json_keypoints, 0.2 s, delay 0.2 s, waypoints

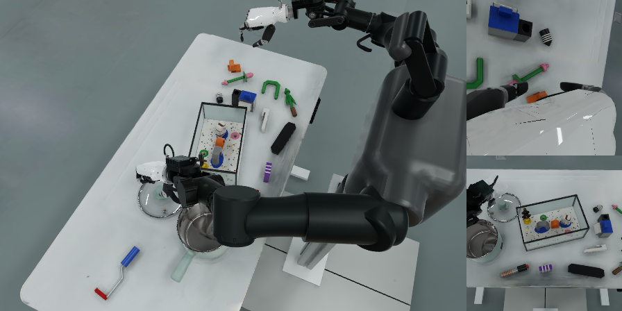R 485 -347 203, 28 44 -85, 90 20 39, 37, tips -29 95 192, -31 166 205, -32 117 142, -51 122 141, -69 129 139. L 538 229 80, 14 24 -96, 84 -54 -1, 41, tips 11 93 200, 12 164 210, 20 115 147, 38 118 146, 56 125 146. Camera 148 525 1002, 21 -46 -86, -91 -41 0
{"right": {"points": [451.9, -400.3, 305.4, 459.2, -352.8, 191.8, 510.7, -341.5, 214.3], "thumb": [-29.5, 95.2, 192.1], "index": [-30.8, 165.6, 205.4], "middle": [-32.4, 117.3, 141.5], "ring": [-51.4, 122.2, 141.1], "little": [-69.1, 129.3, 139.0]}, "left": {"points": [521.5, 199.9, 194.9, 563.9, 212.2, 79.2, 512.2, 245.1, 80.0], "thumb": [11.4, 92.9, 199.8], "index": [11.8, 164.0, 210.1], "middle": [20.1, 115.3, 146.9], "ring": [38.4, 117.9, 146.2], "little": [56.4, 125.1, 146.2]}}

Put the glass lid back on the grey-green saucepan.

{"right": {"points": [452.2, -399.4, 305.8, 458.1, -352.8, 191.4, 512.0, -341.1, 214.6], "thumb": [-29.5, 96.0, 192.1], "index": [-30.8, 164.9, 205.3]}, "left": {"points": [522.1, 193.4, 192.5, 567.8, 200.7, 76.5, 510.0, 238.8, 76.8], "thumb": [11.4, 93.1, 199.8], "index": [11.8, 163.8, 210.0]}}
